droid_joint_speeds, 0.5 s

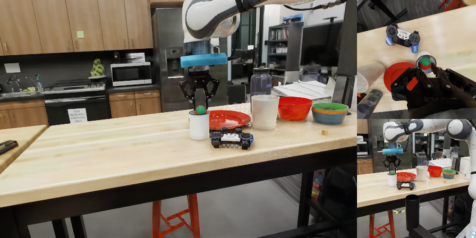R joints -4 16 17 -89 -6 104 48, 632 123 117, -2 -1 -100, 57 82 -2, 39. Camera 29 623 305, 80 -54 -28, -57 -82 -6

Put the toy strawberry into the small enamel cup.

[0.00, 0.01, 0.00, -0.02, 0.00, 0.03, 0.00, 1.00]
